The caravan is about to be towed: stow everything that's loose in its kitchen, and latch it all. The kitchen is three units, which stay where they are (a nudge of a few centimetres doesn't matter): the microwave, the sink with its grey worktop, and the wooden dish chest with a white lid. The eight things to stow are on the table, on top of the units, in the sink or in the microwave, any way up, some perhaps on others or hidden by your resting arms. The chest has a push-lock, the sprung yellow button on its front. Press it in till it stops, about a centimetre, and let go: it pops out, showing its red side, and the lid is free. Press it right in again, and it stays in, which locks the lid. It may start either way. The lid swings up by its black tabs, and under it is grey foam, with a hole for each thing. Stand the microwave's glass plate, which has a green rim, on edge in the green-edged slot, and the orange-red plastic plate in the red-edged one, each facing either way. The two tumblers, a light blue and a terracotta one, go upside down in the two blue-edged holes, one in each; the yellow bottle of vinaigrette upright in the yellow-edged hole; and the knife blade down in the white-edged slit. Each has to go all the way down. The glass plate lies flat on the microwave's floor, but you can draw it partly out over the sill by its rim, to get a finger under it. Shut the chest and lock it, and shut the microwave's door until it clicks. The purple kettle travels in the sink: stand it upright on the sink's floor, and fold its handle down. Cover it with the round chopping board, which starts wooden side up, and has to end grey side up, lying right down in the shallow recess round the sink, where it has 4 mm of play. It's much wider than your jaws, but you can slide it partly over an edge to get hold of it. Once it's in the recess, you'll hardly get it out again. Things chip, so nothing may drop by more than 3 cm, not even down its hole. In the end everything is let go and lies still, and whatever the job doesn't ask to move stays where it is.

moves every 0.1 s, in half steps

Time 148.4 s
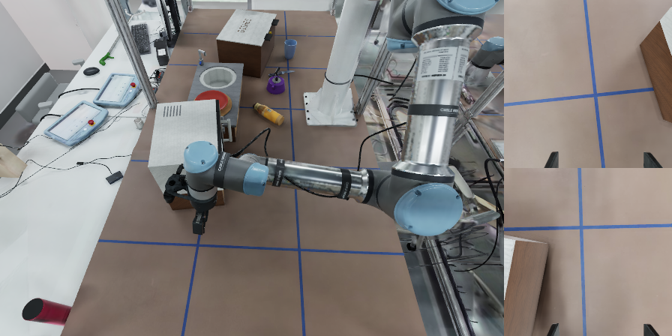C554 R499689740503600508508491599088 L459690340489599494516507599087

R527500483508508506490 L524492524492494508490
R553502464519516513490 L547484547485490515490
R595502439534528522474 L580474586474482528474
R629504417545538531474 L606466617466476537474
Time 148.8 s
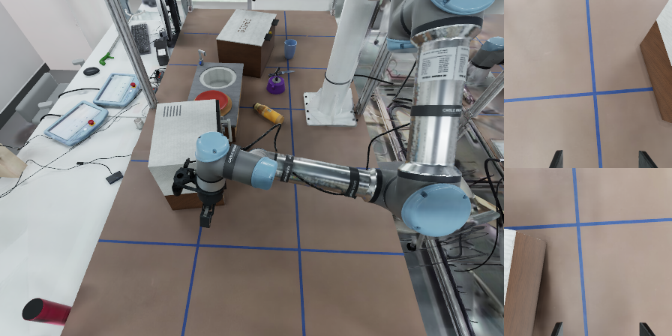C554 R505689737500599515514485598079 L464689345484598488511514598078

R654502399554546537465 L620460645463470545464
R667498388558550541468 L626456665462468551466
R667494384557552545464 L621454682468466553469
R663492384554550546470 L615454695471466555473
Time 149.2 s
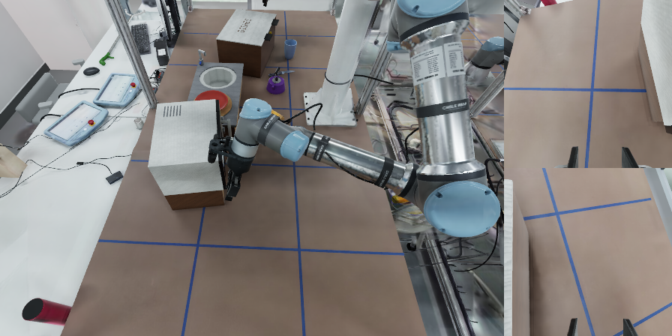C554 R525691724492592540537466586049 L479685364469590469494531595046

R648492384549546548467 L601460706478468554486
R636494385544542550472 L590464712483470554491
R620498382535536555468 L574472719489470554500
R608502379529532559473 L564478723492472553500
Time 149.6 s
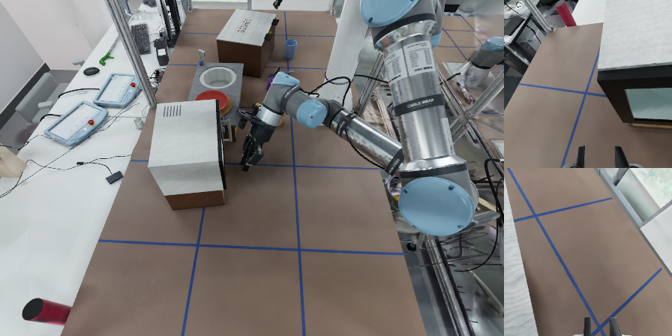C554 R541691712486581557558459571020 L490681389456578456474535590034

R591508372520524568477 L545488730496470557500
R578512364513520576482 L532496730498470560500
R556518352501510588491 L508510731500466564500
R539524338491502599500 L487522728502462569500
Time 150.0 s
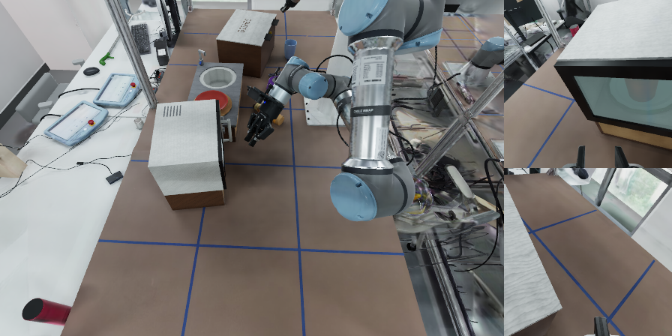C554 R550692699474571566572469562001 L493681416445565448454528584034

R514530329480492609500 L462536715504460570500
R493536318469480620500 L441546703506458570500
R477540309462470625500 L439544672506462562500
R465542303456462629500 L441542644505468553500
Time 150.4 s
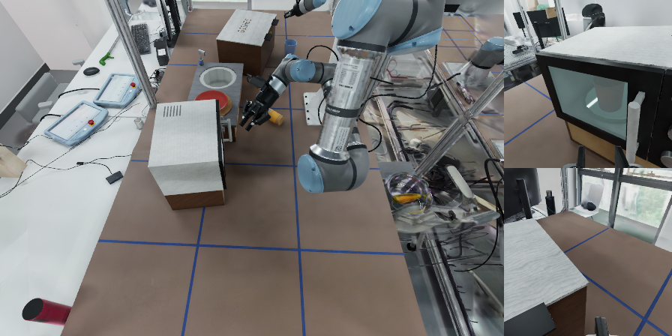C554 R550695685448558563577500564000 L488687439438550439434510575034

R457542300451456631500 L456528599504478537500
R454542296451452631500 L473518562503486523500
R455540301451452625500 L485508535501494513500
R457538306454452620500 L493504516501496507500
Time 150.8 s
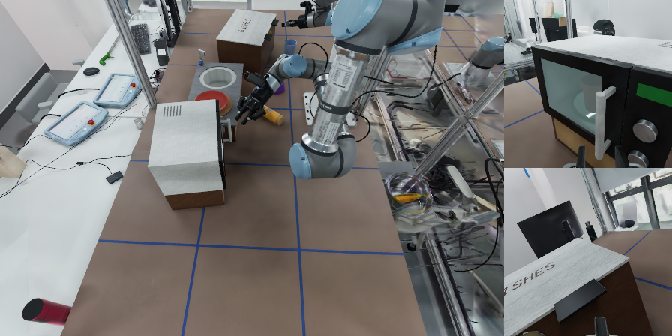C554 R545700668418533547557543570000 L484689449437543435428501570034

R464532329460458600500 L497502507
R470526351467464584500 L498500504
R477518389476474559500
R485510426486482537500
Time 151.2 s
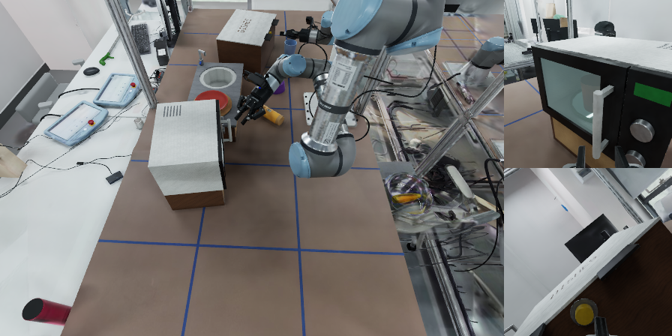C554 R541703651405505531526568569000 L483690450437542434428500569034

R491506457491490520500
R494502478496494509500
R498500490
R498500495
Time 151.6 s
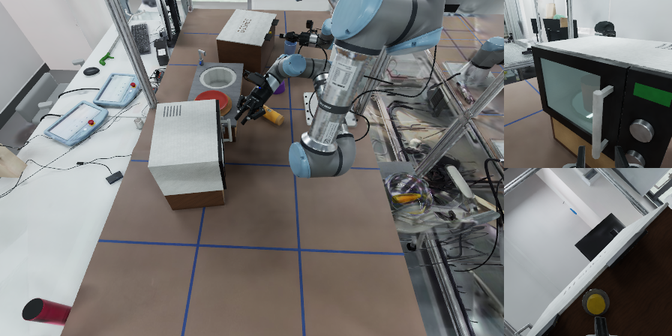C554 R540704647404500528520571568000 L483690450437542434428500569034

hold
hold
hold
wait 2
R476498509
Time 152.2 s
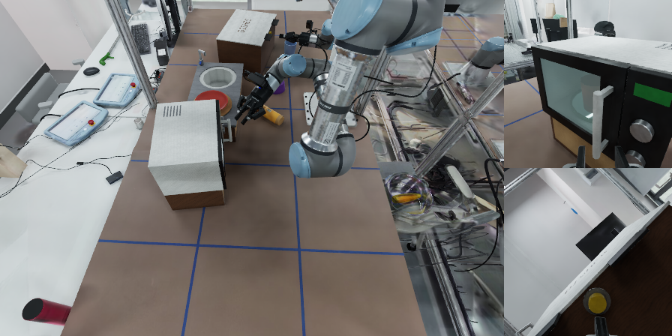C554 R540704647404500527519571568000 L483689450437542434428500569034

R451498518
R433496523
R421496524
R432496520
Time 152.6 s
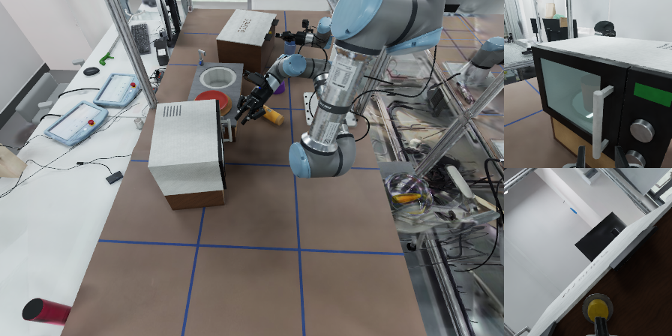C554 R533704649404500528520571568000 L483689449437542434428500569034

R444496517
R457498514
R465498511
R469500510
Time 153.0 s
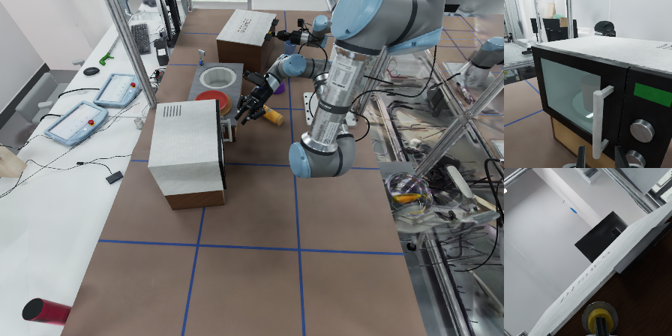C554 R527703651404500528520571568000 L483689449437542434428500569034

R472500509
R480500506
R485500504
R500500500
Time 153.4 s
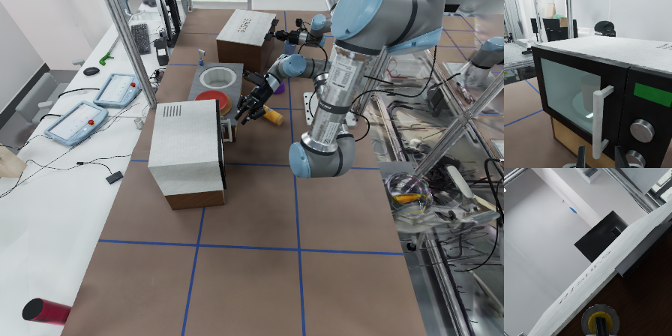C554 R525703651404500528520571567000 L483689449437542434428500569034

hold
R503500499
R504500500
R506500501
R506500501
R504500500
hold
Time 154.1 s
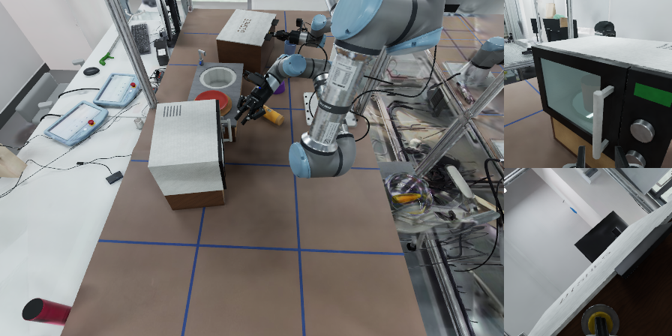C554 R526703651404500527519571568000 L483689449437542434428500569034

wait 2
R520500494 L482510481
R538500488 L465520460
R563500482 L450530445
R580500476 L444534434
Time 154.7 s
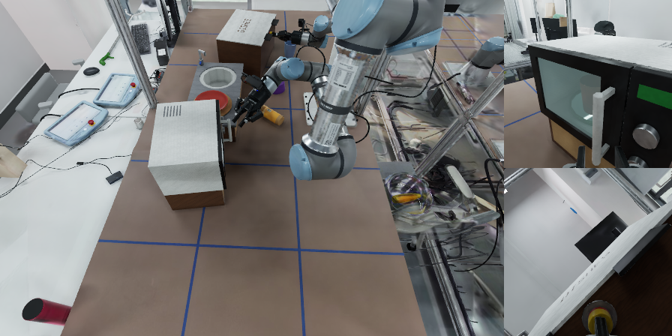C554 R530703650404500528519571568000 L480691446437542435428500569034

R577484460480512496514 L445536436500502500489
R568466445458524490514 L448534440500502500489
R540448430430538485535 L470526454497504501489
R516434420410548480535 L491516466
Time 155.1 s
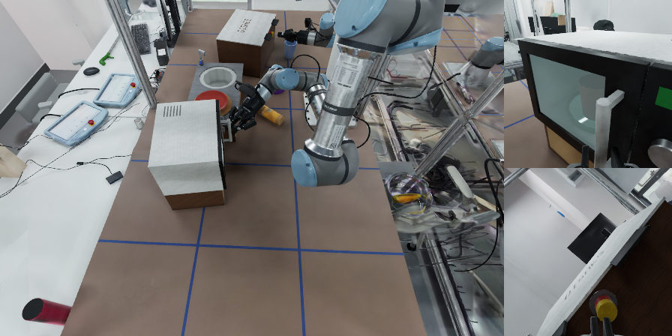C554 R538700644407508535527579555011 L474695439437542435428500570025

R487436405399554482532 L510510476497506503500
R465440391394558484526 L522504484496508505500
R453456388406552491516 L539502486496512505500
R447470391419546495505 L551502483493514506500
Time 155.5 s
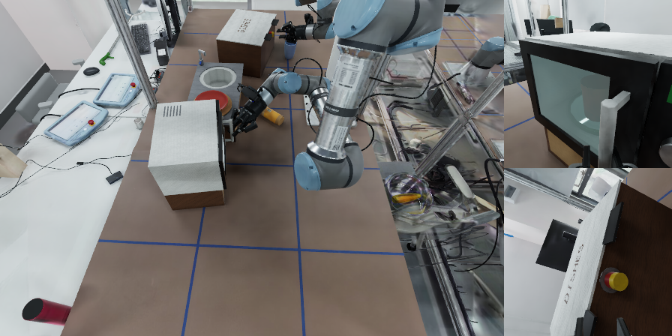C554 R535694632418531547540591511040 L476696437434540437431500572024

R458480418444532499500 L579500476489520510500
R470488445465520500500 L602500471487528514500
R481492468480510500500 L622498457485536520500
R489496484491504500500 L631496446484540521500
